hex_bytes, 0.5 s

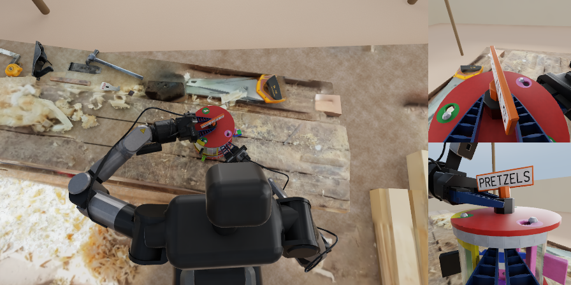R 34 1107 362, -66 -12 74, 75 0 66, 7. L -5 1052 410, 93 24 28, 29 0 -96, 37. Camera 1271, 1 95 30, 100 -1 0

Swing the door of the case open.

8078037FB7F47FF806DFE800800800800800800BF8
